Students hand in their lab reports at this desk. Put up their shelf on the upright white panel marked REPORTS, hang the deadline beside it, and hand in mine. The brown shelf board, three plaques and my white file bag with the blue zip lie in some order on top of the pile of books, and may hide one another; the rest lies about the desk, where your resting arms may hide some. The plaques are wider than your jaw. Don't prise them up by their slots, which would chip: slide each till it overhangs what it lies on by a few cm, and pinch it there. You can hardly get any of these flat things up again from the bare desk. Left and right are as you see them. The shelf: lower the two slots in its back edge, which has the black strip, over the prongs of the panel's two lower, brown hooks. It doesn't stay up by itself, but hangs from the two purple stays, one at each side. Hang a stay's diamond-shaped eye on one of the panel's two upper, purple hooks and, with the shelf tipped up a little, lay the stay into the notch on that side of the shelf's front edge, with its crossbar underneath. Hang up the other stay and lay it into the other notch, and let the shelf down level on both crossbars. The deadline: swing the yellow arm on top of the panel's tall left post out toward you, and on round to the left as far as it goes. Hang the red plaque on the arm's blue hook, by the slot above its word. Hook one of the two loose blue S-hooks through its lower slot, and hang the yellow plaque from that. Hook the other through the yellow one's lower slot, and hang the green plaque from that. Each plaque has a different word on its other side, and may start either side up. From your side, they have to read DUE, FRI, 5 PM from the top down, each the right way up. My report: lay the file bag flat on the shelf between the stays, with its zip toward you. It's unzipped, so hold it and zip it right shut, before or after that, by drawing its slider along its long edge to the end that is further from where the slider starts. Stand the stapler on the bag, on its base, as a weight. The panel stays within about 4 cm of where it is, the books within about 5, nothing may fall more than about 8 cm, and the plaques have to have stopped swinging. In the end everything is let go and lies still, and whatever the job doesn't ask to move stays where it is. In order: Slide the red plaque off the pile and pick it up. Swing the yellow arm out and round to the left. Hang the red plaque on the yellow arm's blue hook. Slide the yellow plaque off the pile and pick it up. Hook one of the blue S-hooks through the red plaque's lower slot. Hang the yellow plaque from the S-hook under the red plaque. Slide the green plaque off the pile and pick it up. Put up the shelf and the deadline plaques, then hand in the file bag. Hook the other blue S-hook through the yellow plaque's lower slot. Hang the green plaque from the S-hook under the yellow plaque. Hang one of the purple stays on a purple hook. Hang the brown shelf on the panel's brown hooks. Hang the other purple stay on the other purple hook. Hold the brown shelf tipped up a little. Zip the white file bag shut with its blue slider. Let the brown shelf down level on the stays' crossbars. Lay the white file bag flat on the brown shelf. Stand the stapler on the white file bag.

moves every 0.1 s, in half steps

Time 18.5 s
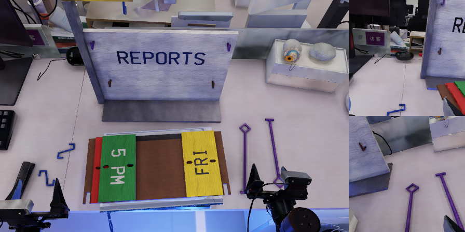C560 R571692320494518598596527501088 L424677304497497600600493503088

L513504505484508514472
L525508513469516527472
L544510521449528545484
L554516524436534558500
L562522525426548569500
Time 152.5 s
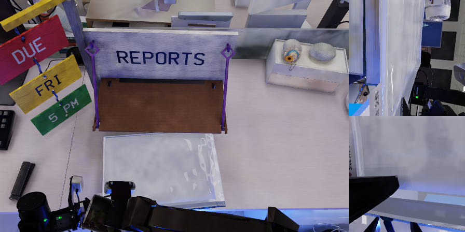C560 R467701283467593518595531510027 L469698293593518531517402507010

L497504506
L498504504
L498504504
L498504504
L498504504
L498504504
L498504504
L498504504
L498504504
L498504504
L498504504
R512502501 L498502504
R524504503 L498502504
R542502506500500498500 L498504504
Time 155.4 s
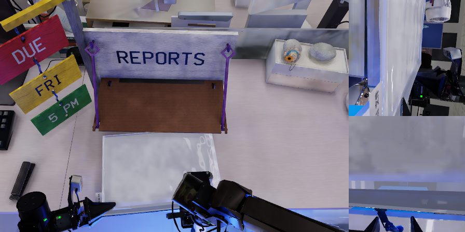C560 R522700288487598514599512510028 L469698294593518533517402506010

R601508515504500480500
R597506514504500482500
R579506512502500484500
R563506509501498486500
R553506508503498488500
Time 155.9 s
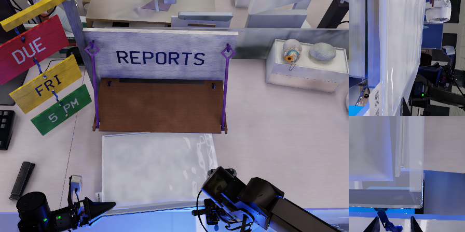C560 R537700290490598515599508510028 L469698294593518533517402506010

R553504508503500488500
R551504507501500488500
R552504505501500488500
R538504504501500490500
R532506503501500488500
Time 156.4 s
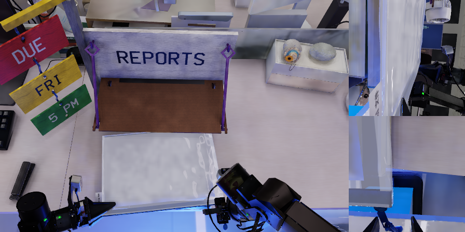C560 R542700291488598515599511512028 L469698294593518533517402507010

R530506503502502484495
R530506503502504482495
R518502502502504482500
R506500501502504482500
R500484502504504484500
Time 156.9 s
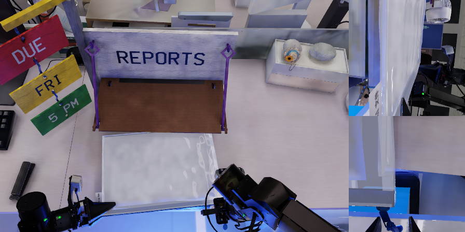C560 R541700291492599515599506512025 L469698294593518533517402506010

R496468502501504490500
R494452501
R488446495
R491466493
R495488493
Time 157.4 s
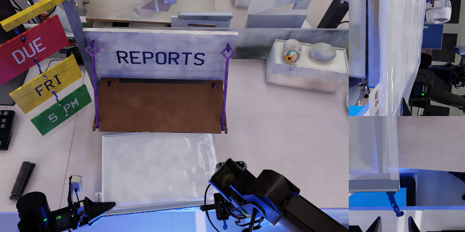C560 R541690291496599517599502510024 L469698294593518533517402506010

R494500495
R492500497
R492500497
R492500497
R492500497
R494500499
R496500500
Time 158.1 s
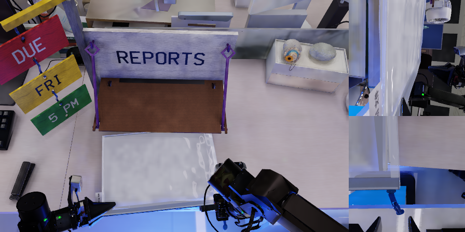C560 R541691291497599515599502510024 L469698294593518533517402506010

hold
hold
hold
R518476500
R538454500
R560448502504498498500 L501496492500506498491
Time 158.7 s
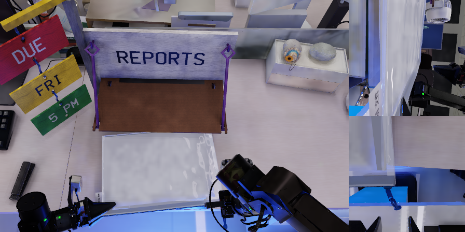C560 R544685292495598517600504508024 L468698294593519533517402506010

R570454505504498496500 L504492484502510498491
R581464517513498495500 L504490478502516496491
R588472525519500494500 L507488473502520496491
R593478530523498492500 L510482467503524492491
R593482534525498493500 L512478463503524490491
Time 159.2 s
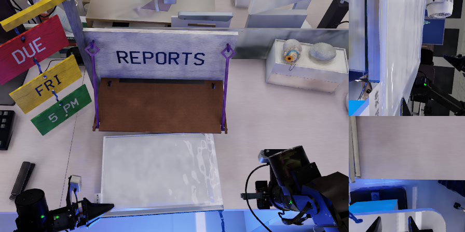C560 R565677297498595531600501503024 L468698292594519528518402506010

R571486532523496494500 L510464467506522485491
R550488525517494496500 L509448475508518481491
R523496514508492499500 L511432475509518477491
R507500507504494498500 L510420477513518475491
R498502504 L508408481517520476492
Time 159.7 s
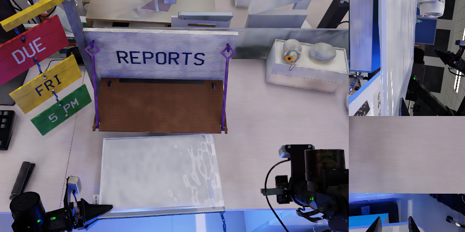C560 R574675301500592540600498504024 L468692291595513529510401512008

L506400481521520476493
L505402487526522481494
L505412492528524485494
L500432516529522491494
L496444534531520495494
